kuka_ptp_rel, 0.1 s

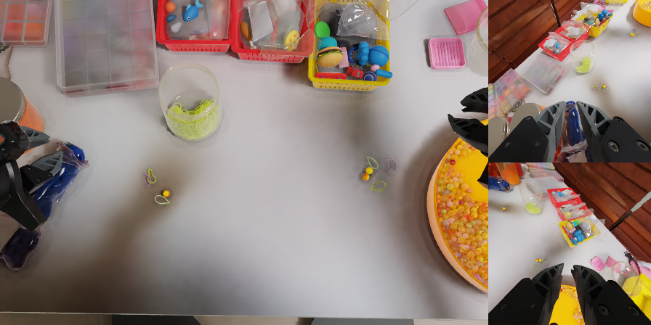R joints -119 -53 119 -132 -4 39 63, 342 -267 160, 55 39 -74, 74 -64 21, 18. L joints 113 -44 -108 -132 5 46 -61, 347 227 156, 49 -38 -79, -80 -56 -22, 17. Camera 102 19 827, 29 -3 -96, -9 -100 0

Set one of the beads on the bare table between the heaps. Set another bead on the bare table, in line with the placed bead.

R: PTP_REL {A1 0.71, A2 2.37, A3 -1.51, A4 0.29, A5 -0.43, A6 -0.86, A7 0.90}
R: GRIP(16.4)
L: PTP_REL {A1 -3.18, A2 2.82, A3 4.14, A4 0.47, A5 0.38, A6 -0.21, A7 -1.01}
L: GRIP(16.1)
